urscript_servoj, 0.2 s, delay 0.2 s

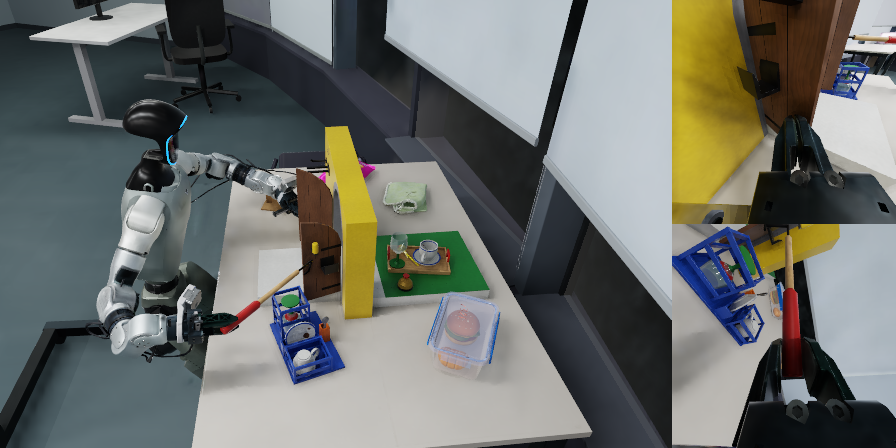R joints 13 -40 -59 20 -4 -61 51, 208 -375 165, 97 19 -14, 19 -27 94, 18. L joints -45 60 -50 15 -63 -13 -37, 365 84 113, 51 -85 -15, -86 -51 -2, 0. Camera 367 -1108 909, 6 82 -57, 100 -8 0
servoj([0.2337, -0.7000, -1.0225, 0.3526, -0.0741, -1.0704, 0.8841]) # right
rq_move(200) # right
servoj([-0.7883, 1.0463, -0.8767, 0.2602, -1.1052, -0.2182, -0.6439]) # left
rq_move(255) # left

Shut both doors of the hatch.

servoj([0.3046, -0.4935, -1.0232, -0.1177, -0.1514, -0.8695, 0.8572]) # right
rq_move(255) # right
servoj([-0.7919, 0.9344, -0.9407, -0.0873, -1.0251, -0.0461, -0.0168]) # left
